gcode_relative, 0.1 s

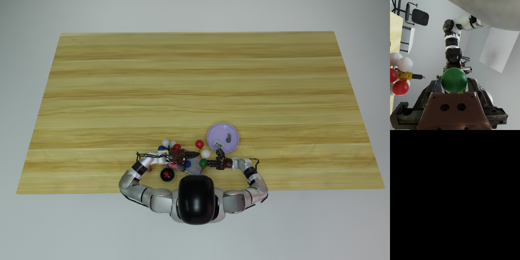R 180 -41 238, -7 94 32, -26 -33 91, 39. L 219 4 264, 15 -95 -27, -26 -30 92, 22. Camera -25 -7 1230, 36 2 -93, 1 -100 -2

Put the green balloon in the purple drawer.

T1 G91 G1 X-0.2 Y0.3 Z-0.5 A0.0 B0.0 C0.0 S0.0
T2 G91 G1 X1.3 Y1.0 Z-0.8 A0.2 B-0.1 C0.3 S0.0
